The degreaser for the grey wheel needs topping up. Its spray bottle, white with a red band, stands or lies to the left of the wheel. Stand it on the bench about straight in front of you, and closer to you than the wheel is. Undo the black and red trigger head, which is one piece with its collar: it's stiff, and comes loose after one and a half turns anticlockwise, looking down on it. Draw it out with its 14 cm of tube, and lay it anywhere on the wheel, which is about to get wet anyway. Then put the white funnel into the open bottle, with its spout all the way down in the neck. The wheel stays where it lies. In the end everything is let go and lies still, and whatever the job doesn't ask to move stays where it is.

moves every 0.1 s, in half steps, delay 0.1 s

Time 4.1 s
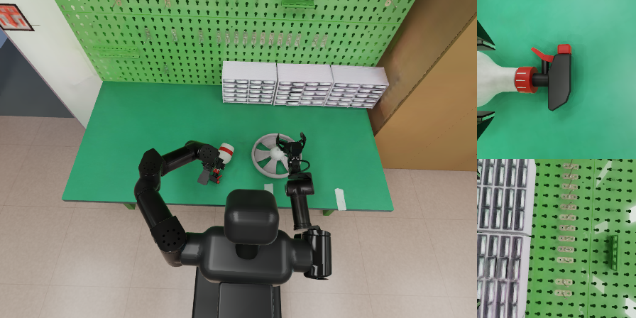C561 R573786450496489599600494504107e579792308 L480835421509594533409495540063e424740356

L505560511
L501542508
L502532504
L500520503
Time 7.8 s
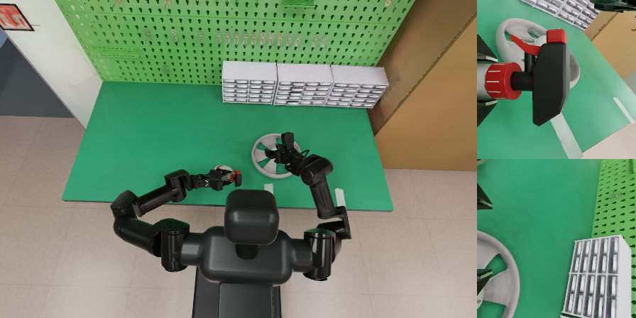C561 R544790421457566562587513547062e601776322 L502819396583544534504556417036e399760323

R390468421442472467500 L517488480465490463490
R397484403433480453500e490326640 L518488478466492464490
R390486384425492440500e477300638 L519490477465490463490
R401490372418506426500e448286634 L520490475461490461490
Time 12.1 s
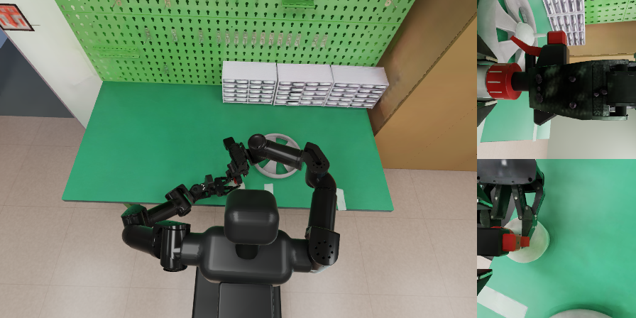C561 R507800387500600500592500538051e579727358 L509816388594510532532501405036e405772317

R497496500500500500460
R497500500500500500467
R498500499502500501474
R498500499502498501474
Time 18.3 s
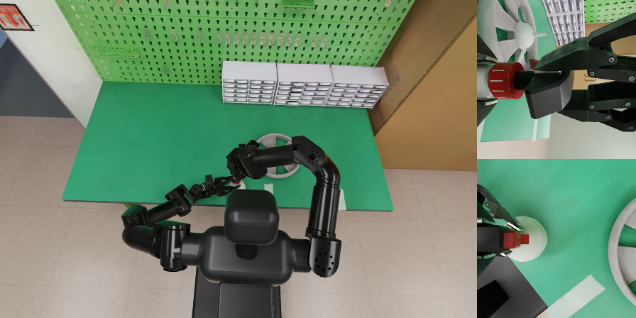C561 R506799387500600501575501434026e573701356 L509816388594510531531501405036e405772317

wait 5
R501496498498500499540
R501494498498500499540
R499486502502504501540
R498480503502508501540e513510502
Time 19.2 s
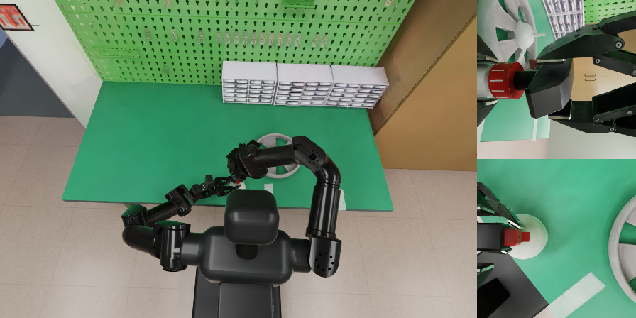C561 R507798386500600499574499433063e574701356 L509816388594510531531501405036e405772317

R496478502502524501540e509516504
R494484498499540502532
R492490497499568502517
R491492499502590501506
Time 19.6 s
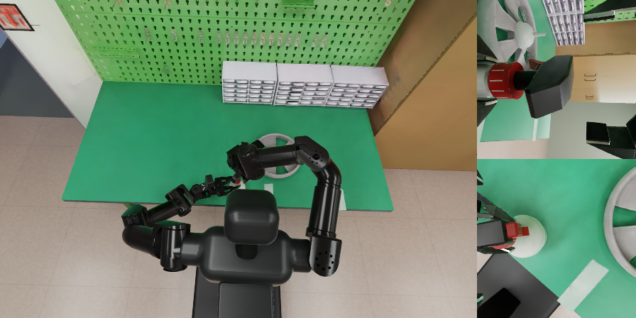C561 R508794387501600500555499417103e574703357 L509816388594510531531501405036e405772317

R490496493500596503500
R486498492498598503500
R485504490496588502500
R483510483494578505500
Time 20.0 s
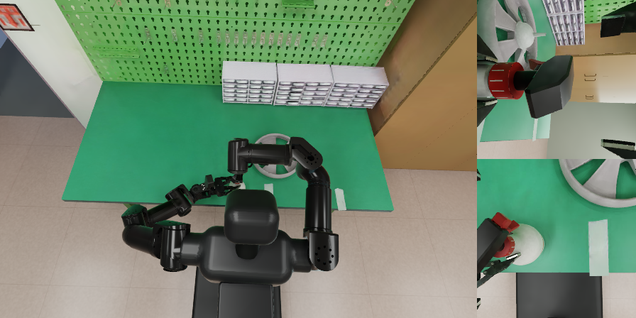C561 R508794387501600500485500401106e567714359 L509816388594510531531501405036e405772317

R490498500502584501500e480480498
R494490508503598500500
R496486512502622497500e513452495
R502480521502648494500e543446494
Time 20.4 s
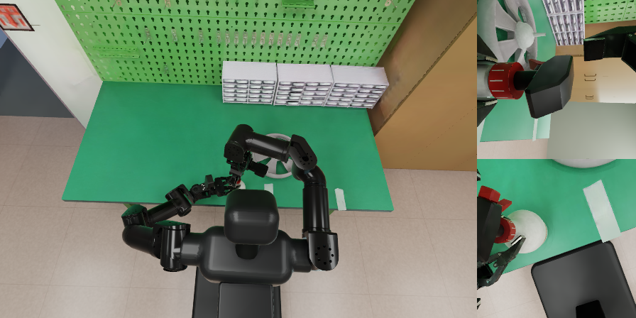C561 R505796383496600498455497411106e565714359 L509816388594510531531501405036e405772317

R515478528501676491500e576448492
R534480531496700485500e600456489
R554486523487714481500e604466487
R571496510479714481500e592476486
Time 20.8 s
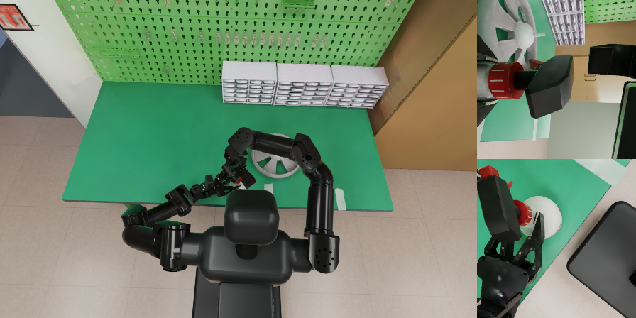C561 R497793387489599506408492461106e572709358 L509816388594510531531501405036e405772317

R572502494475712483500e571486489
R569506485476714486500e543498494
R568510476475716487500e514514500
R564510471476722488500e484538509
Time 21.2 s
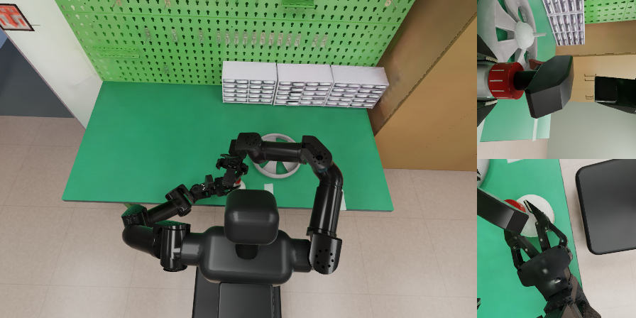C561 R499792391492599506408490539106e578709357 L509816388594510531531501405036e405772317

R563514466478724490500e459568513
R559514461478726490500e433604516
R555516453477716491500e410552513
R552516446476708493500e405524507
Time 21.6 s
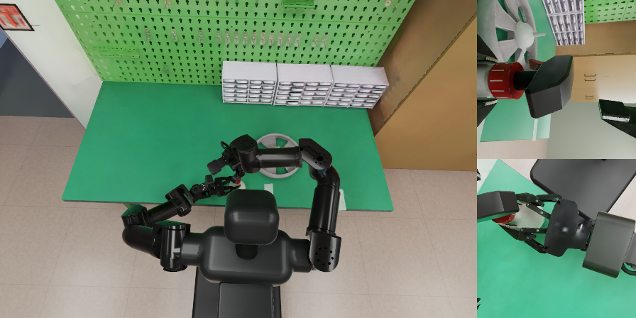C561 R499792393491599507454489588106e577713358 L509816388594510531531501405036e405772317

R560512442474684484500e417496503
R565504435472670478500e438464498
R562492426469674478500e463442494
R553474432472684478500e491432491
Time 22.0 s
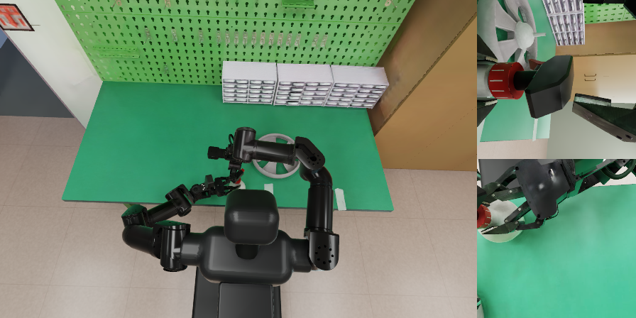C561 R500798394487599507515495599106e571715359 L509816388594510531531501405036e405772317

R544458450475710480500e527436489
R543450469475738480500e573476490
R549454483473764479500e611540492
R561462489468786480500e623578488
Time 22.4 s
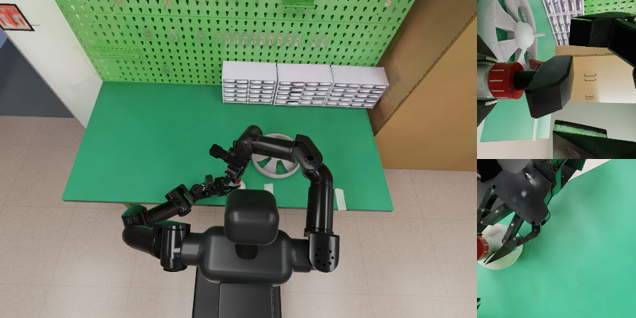C561 R497798389484598510561502579106e573714359 L509816388594510531531501405036e405772317

R577480481457792482500e614596487
R592498466447786485500e585600486
R598514454443754487500e555594487
R594524446444724490500e530586489
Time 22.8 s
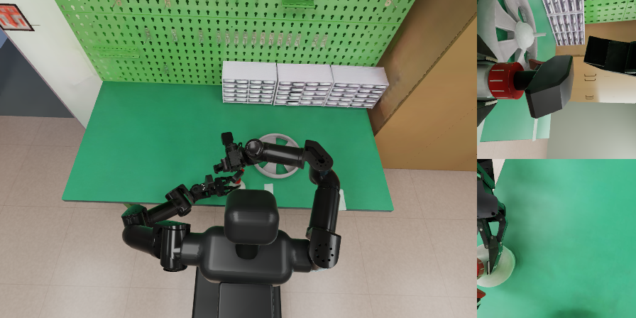C561 R496794394488598518599511507106e581723358 L509816388594510531531501405036e405772317

R586532440451678490460e514574490
R571540440457630492460e509564491
R551534445467586494460e505546493
R524522463481540496460e501528496
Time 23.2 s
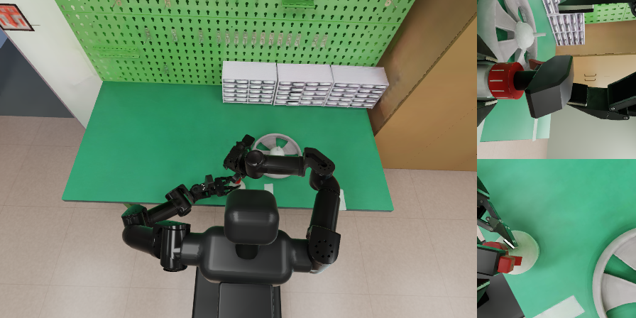C561 R505797390499600506582504442073e584731357 L509816388594510531531501405036e405772317

R500506486494508501460
R496500499500500503460
R496500499502500501460
R498500499500500500473
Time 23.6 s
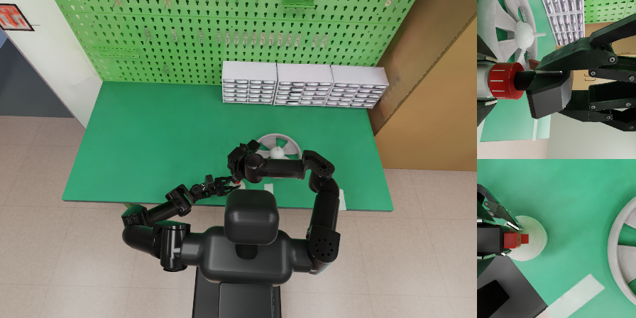C561 R506799387500600501575501434026e584734356 L509816388594510531531501405036e405772317

R498502499498500499474
R498502499498500499474
R498500499500500500474
R501500498
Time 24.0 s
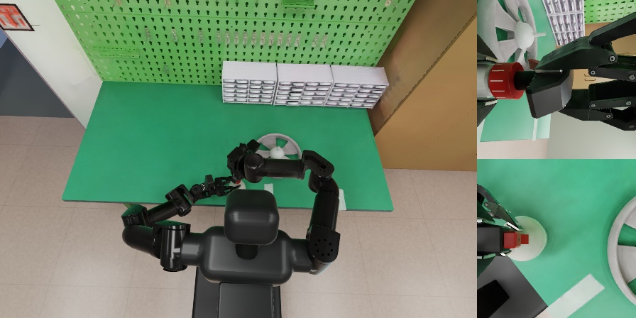C561 R506799387500600500575500434026e584734356 L509816388594510531531501405036e405772317

R500500497
R498500499
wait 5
R500500500500476500490
R500500500500452500490
R500500500499426502490
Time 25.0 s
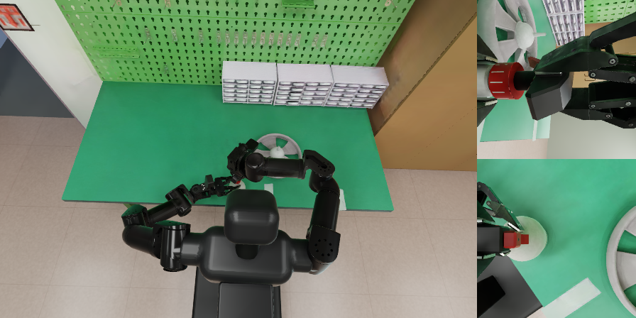C561 R506799387500600501585500448026e585733357 L509816388594510531531501405036e405772317

R500500500499408502490
R502500501500396500490
R502500501500390500490
R500500500500384500490
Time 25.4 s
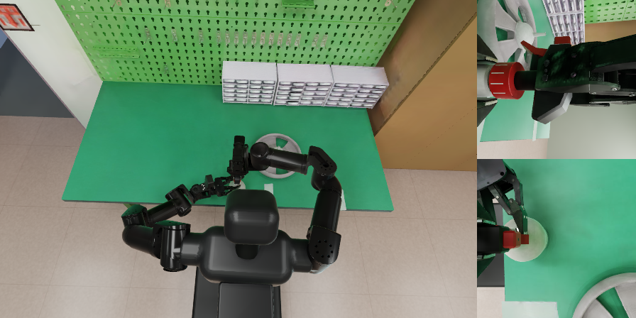C561 R506799387500600500599500511026e583729357 L509816388594510531531501405036e405772317

R500500500500380500490
R500500500498394499490e417486510
R500500500500410497490e421496506
R497500500500434497490
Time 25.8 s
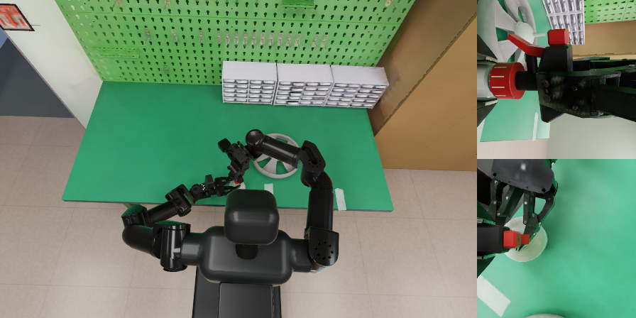C561 R506799387499600501568500573026e572726359 L509816388594510531531501405036e405772317

R496500499498456499490
R496500499499466502490 L497504500
R496500499499468502490 L497502500
R498500499500470500490
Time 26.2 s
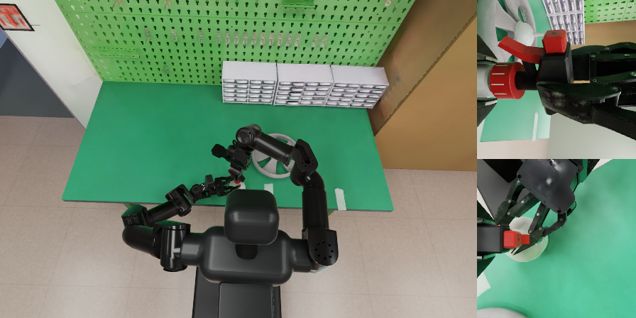C561 R507798387499600499545501589026e566724359 L509816388594510531531501405036e405772317

R498500499503470500490
R497500498503468500490
R497500498500468500490
R497500498500462500490e509440497
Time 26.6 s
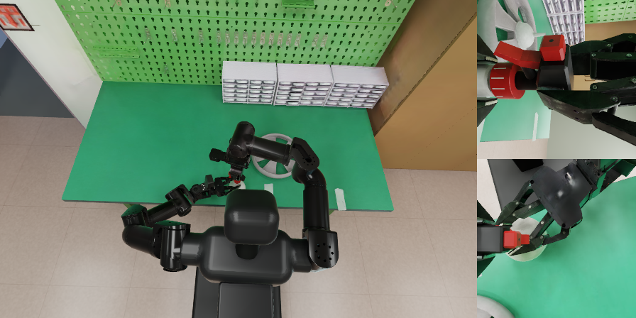C561 R506798387500600500525500597026e566717359 L509816388594510531531501405036e405772317

R500500497500458500490e512428494
R501500498500440500490
R500500497500426500490
R501500496500408500490
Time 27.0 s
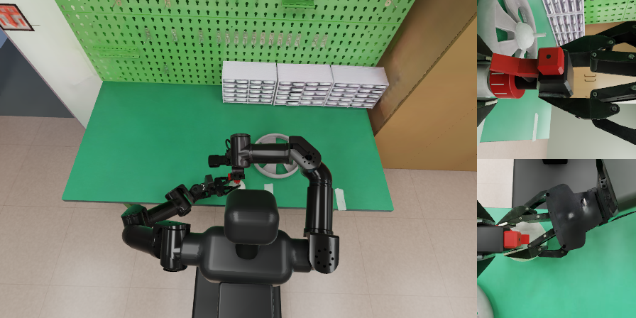C561 R506798387500600500484500599026e570707358 L509816388594510532532501405036e405772317

R501500496500396500490e540472491
R505500493500390500490e545496495 L501504498
R506502495499392502490 L501504498
R505502496497392500490 L501504498
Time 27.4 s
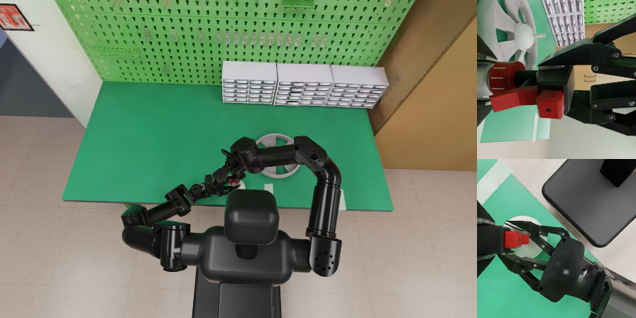C561 R506798387499600501418499557026e575703357 L509816388594510532532501405036e405772317

R505500496498392499490 L501504498
R502502497498390499490e498548510 L500504500
R502502497500388497490e481560513 L500504500
R500502497498392499490 L497504500
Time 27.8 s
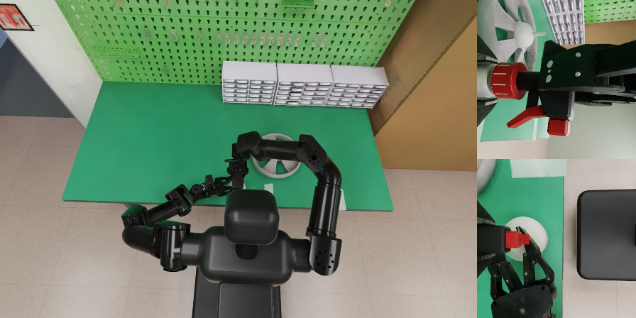C561 R507798387500600501400500492026e575706357 L509816387594510531531501405035e405772317

R498502499498392499490 L496504502
R498502499498410499490e442544506 L496504502
R498502499498430499490e456544503 L496504502
R497504498497450500490 L496504502
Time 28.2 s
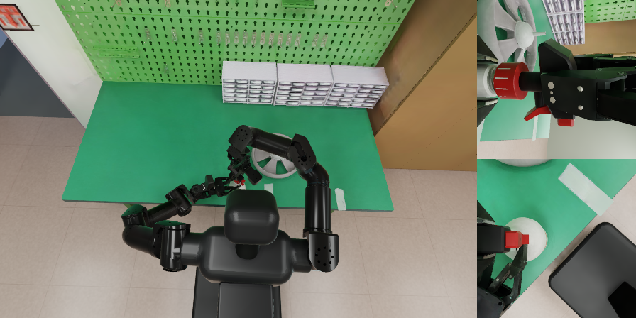C561 R507798387500600500433500426026e566715359 L509816387595510531531501405035e405772317

R497502498500460500490 L496504502
R497502498500466500490 L496504502
R497502498500468500490 L496504502
R498502499498470499490e500486500 L496504502
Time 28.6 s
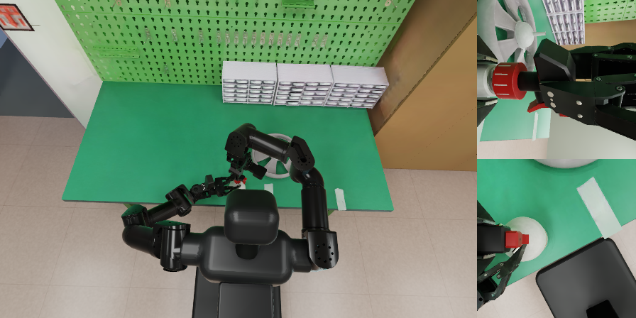C561 R507798387499600501453500412026e563719359 L509816387595510531531501405035e405772317

R498502499500470497490e500484500 L496504502
R498502499500468497490 L496504502
R498502499500468497490 L496504502
R500496497501482498490 L496504502
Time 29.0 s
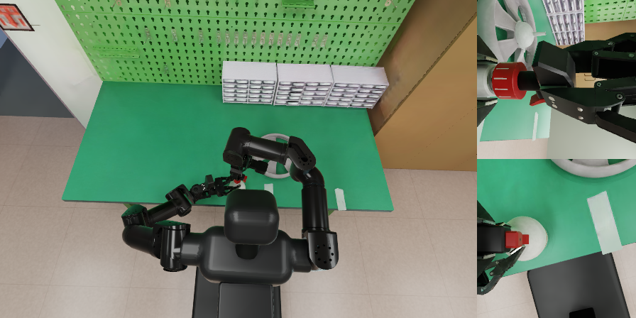C561 R506798387500600499476499403026e563716359 L509816387595510531531501405035e405772317

R501490498503494500490e501462496 L496504502
R501472498e499452494 L496504502
R502452501 L496504502
R499424504 L496504502
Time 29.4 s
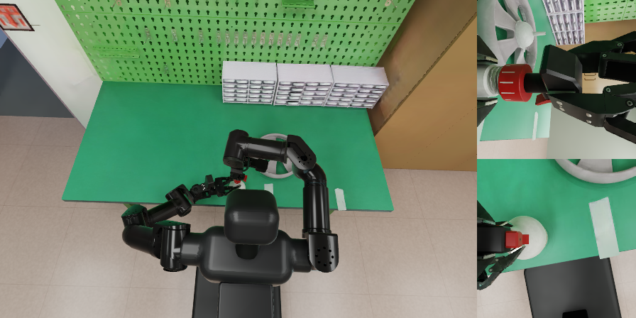C561 R506794386500600499478499402026e563708358 L509816387595510531531501405035e405772317

R500404510 L496504502
R498386510 L496504502
R500382510e498416472 L496504502
R499386512e498424472 L496504502
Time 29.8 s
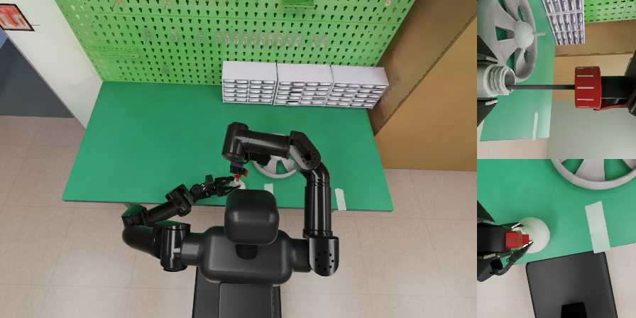C561 R507777386500600498478498402026e562699355 L509816387595510531531501405035e405772317

R500394510 L496504502
R499424509 L496504502
R499448509 L496504502
R499474504 L496504502
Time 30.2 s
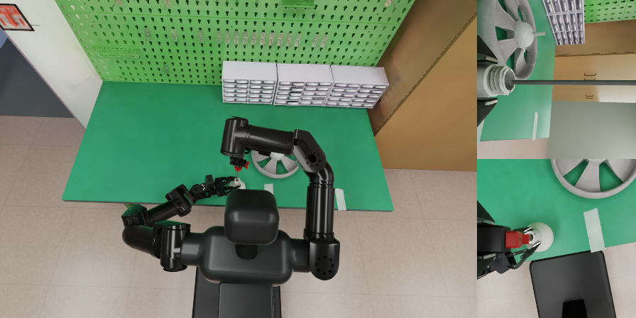C561 R507759386500600499478499402026e562688351 L509816387595510531531501405035e405772317

R498488503 L496504502
R499496504 L496504502
R499496504 L496504502
R499496504 L496504502
R499496504 L496504502
R499498504 L496504502
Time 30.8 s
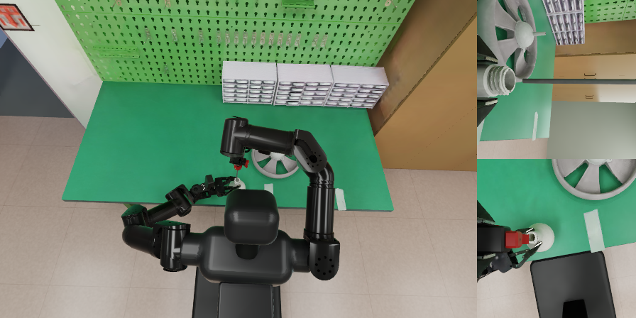C561 R506758386500600500479500402026e562687351 L509816387595510531531501405035e405772317

R500498503 L496504502
L496504502
L496504502
L496504502
R503498502502512501490 L496504502
R505496503506522502490 L496504502
